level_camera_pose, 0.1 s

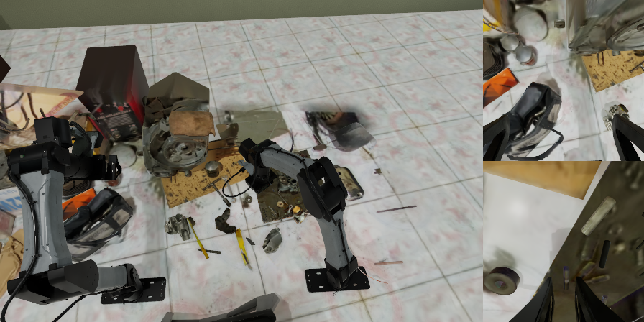R 55 906 487, 0 100 -1, 79 1 62, 23. L -419 630 406, -1 89 46, 100 0 2, 98. Camera 929, -2 82 57, 100 2 0
R514726372500600499579501562023 L395658352499589546600500502098

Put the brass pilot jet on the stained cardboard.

R514729372500600499579501561024
